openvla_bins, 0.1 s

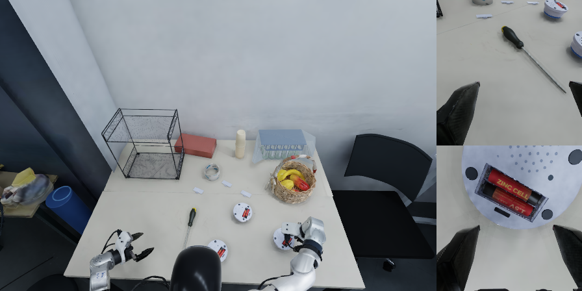R 326 408 928, -14 66 74, 30 -68 67, 69. L -285 379 870, 70 -18 69, 70 40 -59, 82. Camera 1000, -3 -69 -72

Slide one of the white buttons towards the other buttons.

124 128 130 128 128 128 210 128 128 128 128 128 128 255
